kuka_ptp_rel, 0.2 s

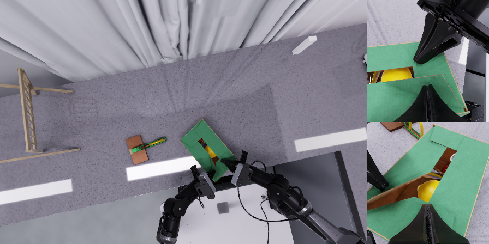R joints 34 77 -53 41 26 -54, 281 -23 114, 41 65 -63, 85 -53 1, 0. L joints -25 74 -51 -59 43 83, 251 40 128, 29 -77 -57, -94 -33 -5, 0. Camera 430 129 867, 8 -1 -100, -20 -98 0

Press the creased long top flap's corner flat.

L: PTP_REL {A1 -2.94, A2 1.83, A3 -0.01, A4 -1.08, A5 -3.09, A6 0.00}
